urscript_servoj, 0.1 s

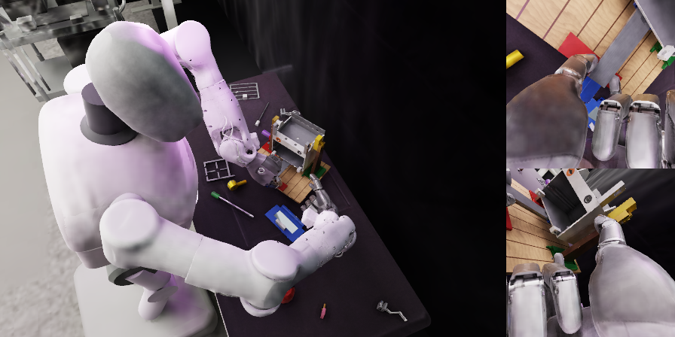R joints 85 -38 -23 57 24 29 -24, 515 -99 124, -12 99 10, -15 -12 98, 68, tips -61 -55 199, -58 -135 199, -27 -77 96, -7 -80 91, 11 -88 81. L joints 109 -12 -49 101 -123 11 -26, 436 7 75, 58 27 -77, 44 -90 2, 28, tips -48 77 193, -48 114 194, -27 77 97, -6 80 92, 12 87 83. Camera 120 -559 1063, 22 52 -83, 92 -40 -1
servoj([1.4779, -0.6597, -0.3971, 0.9998, 0.4218, 0.5134, -0.4201]) # right
rq_move(71) # right
set_thumb([-0.061, -0.055, 0.199]) # right
set_index([-0.058, -0.135, 0.199]) # right
set_middle([-0.027, -0.077, 0.096]) # right
set_ring([-0.007, -0.080, 0.091]) # right
set_little([0.011, -0.088, 0.081]) # right
servoj([1.9111, -0.2122, -0.8550, 1.7637, -2.1505, 0.1931, -0.4551]) # left
rq_move(182) # left
set_thumb([-0.048, 0.077, 0.193]) # left
set_index([-0.048, 0.114, 0.194]) # left
set_middle([-0.027, 0.077, 0.097]) # left
set_ring([-0.006, 0.080, 0.092]) # left
set_little([0.012, 0.087, 0.083]) # left

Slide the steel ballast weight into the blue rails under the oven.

rq_move(64) # right
set_middle([-0.027, -0.077, 0.097]) # right
servoj([1.9132, -0.2157, -0.8573, 1.7590, -2.1552, 0.1895, -0.4528]) # left
rq_move(216) # left
